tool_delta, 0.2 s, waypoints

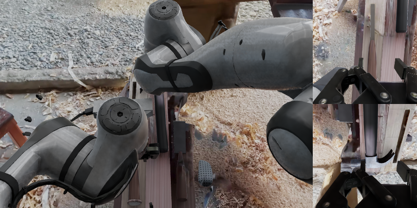R 2 732 652, -5 97 26, -100 -5 1, 65. L -65 714 355, -2 96 26, 100 1 5, 64. Camera 945, 0 80 60, 100 0 0

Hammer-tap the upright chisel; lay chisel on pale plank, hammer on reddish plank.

R491497480500499499501 L493498496499499500501
